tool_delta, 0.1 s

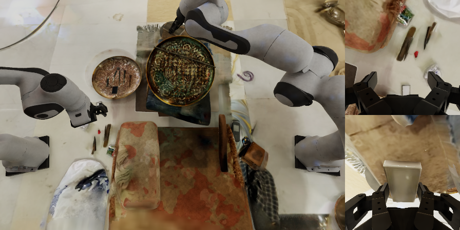R -2 734 729, -39 89 24, -53 0 -85, 47. L -373 834 295, 0 100 0, -94 0 -34, 85. Camera 1017, -1 94 34, 100 1 0

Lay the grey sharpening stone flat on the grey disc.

R501499505500499500466 L500500500500500500501
